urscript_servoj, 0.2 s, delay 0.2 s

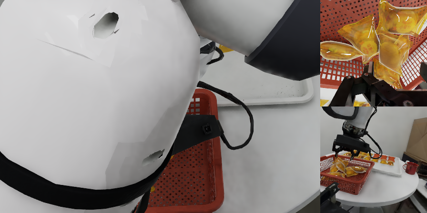R joints -65 32 54 -156 15 177 -72, 412 42 127, 13 43 -89, -68 70 24, 75. Camera -97 -209 855, 61 21 -76, 19 -97 -12
servoj([-1.1292, 0.5518, 0.9458, -2.7171, 0.2698, 3.0926, -1.2536])
rq_move(38)

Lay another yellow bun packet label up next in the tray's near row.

servoj([-0.9836, 0.6265, 0.8457, -2.7263, 0.2598, 3.2807, -1.2806])
rq_move(39)
